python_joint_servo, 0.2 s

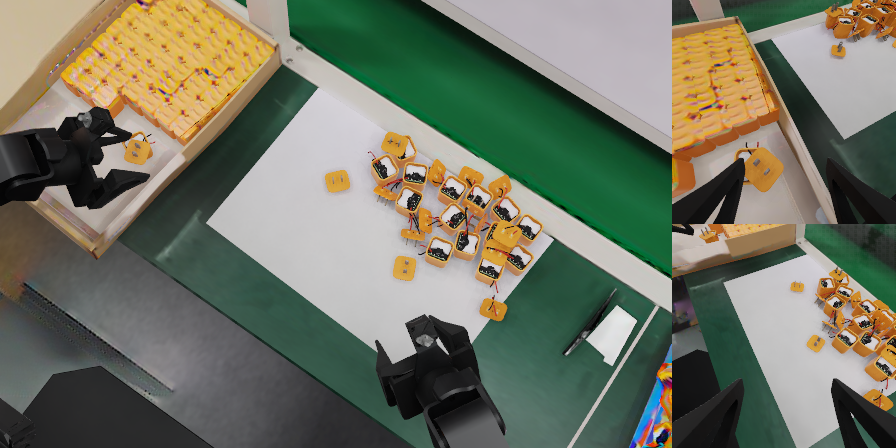R joints -18 45 20 -89 -49 46 39, 431 -225 146, 41 70 -59, 87 -50 1, 69. L joints 4 -33 -15 100 37 -12 -43, 431 216 94, 67 -42 -61, -50 -87 6, 64. Camera 185 -289 1394, 24 17 -96, 57 -82 0
right.servo_j([-0.312, 0.781, 0.357, -1.550, -0.859, 0.811, 0.683])
right.gripper.move(0.069)
left.servo_j([0.073, -0.571, -0.260, 1.737, 0.645, -0.215, -0.745])
left.gripper.move(0.064)

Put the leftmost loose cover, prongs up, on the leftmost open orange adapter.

right.gripper.move(0.070)
left.servo_j([0.233, -0.533, -0.337, 1.737, 0.616, -0.189, -0.869])
left.gripper.move(0.058)
